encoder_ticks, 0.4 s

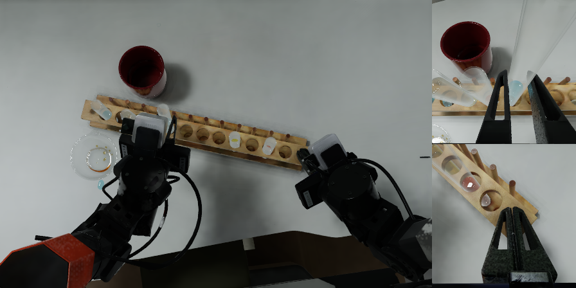R joints 39 104 -12 -54 -13 7, 282 -141 98, 69 32 -65, 42 -91 -1, 0. L joints -42 109 -33 -54 21 -8, 356 81 154, 85 -31 -43, -33 -94 1, 17. Camera 178 23 935, 17 -2 -99, -12 -99 0
2496,3228,1907,1435,1902,2126,0,1574,3293,1671,1436,2289,1954,17

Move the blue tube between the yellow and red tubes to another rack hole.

2495,3226,1899,1466,1903,2127,0,1576,3231,1636,1508,2283,1947,3
